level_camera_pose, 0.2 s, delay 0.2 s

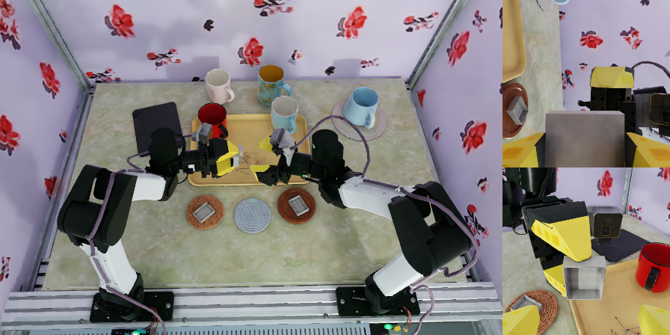R 21 769 481, -93 19 32, 32 -1 95, 65. L -44 787 493, 98 7 17, 7 -100 1, 50. Camera 955, 0 86 51, 100 0 0
R505692370407519532532499595065 L489697373598507517507400501050

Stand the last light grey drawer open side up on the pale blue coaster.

R505693370407520532532499595065 L491695372598502522502400501047
